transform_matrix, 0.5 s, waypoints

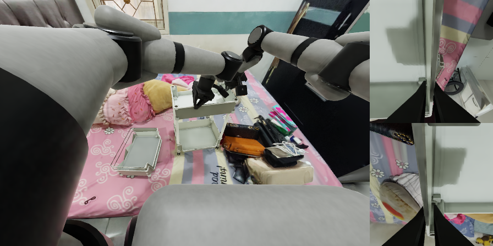R 637 -157 422, 32 4 -95, -16 99 -2, 10. L 494 13 420, -8 27 -96, -99 -17 3, 9. Base. Camera 65 61 761, 69 0 -72, 1 -100 0
right matrix: -0.932 -0.164 0.322 0.637 -0.161 0.986 0.037 -0.157 -0.324 -0.017 -0.946 0.422; gripper: 0.010
left matrix: 0.152 -0.985 -0.077 0.494 -0.948 -0.168 0.272 0.013 -0.281 0.032 -0.959 0.420; gripper: 0.009
base: 0.000 0.000 0.000

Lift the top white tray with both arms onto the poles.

right matrix: -0.928 -0.177 0.327 0.639 -0.171 0.984 0.049 -0.153 -0.330 -0.011 -0.944 0.423; gripper: 0.000
left matrix: 0.172 -0.983 -0.061 0.501 -0.943 -0.183 0.277 0.018 -0.283 0.010 -0.959 0.421; gripper: 0.000
base: 0.000 -0.003 0.001
